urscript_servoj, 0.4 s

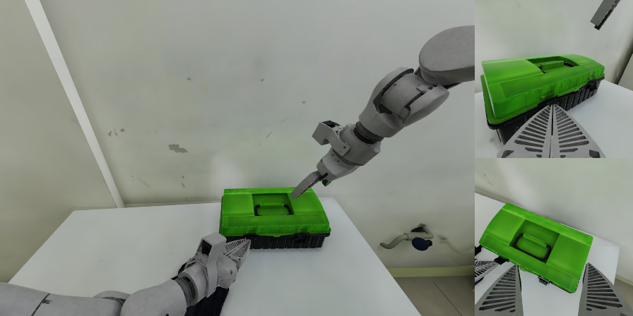R joints 97 -61 -145 -120 134 -49 -25, 504 -198 246, 36 19 -91, 46 -89 -1, 118. L joints -12 70 126 -136 -51 -17 40, 431 -4 90, 72 -59 -37, -61 -79 7, 0. Base. Camera 46 26 626, 86 0 -50, -1 -100 -1
servoj([1.6939, -1.0646, -2.5373, -2.0884, 2.3330, -0.8592, -0.4317]) # right
rq_move(4) # right
servoj([-0.2041, 1.2149, 2.2011, -2.3722, -0.8912, -0.2901, 0.7039]) # left
rq_move(255) # left
set_base([0.000, 0.000, 0.0000])

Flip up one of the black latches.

rq_move(0) # right
servoj([-0.1953, 1.2164, 2.2005, -2.3745, -0.8748, -0.2998, 0.7134]) # left
